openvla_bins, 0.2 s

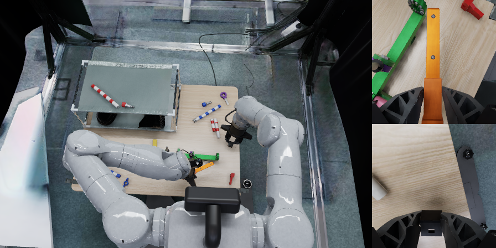R 220 92 1332, -11 59 80, 92 37 -15, 24. L 26 215 1212, 27 26 93, 42 84 -35, 20. Camera 1304, 0 -38 -92

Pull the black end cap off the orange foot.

128 129 131 128 128 128 35 128 128 128 128 128 128 22
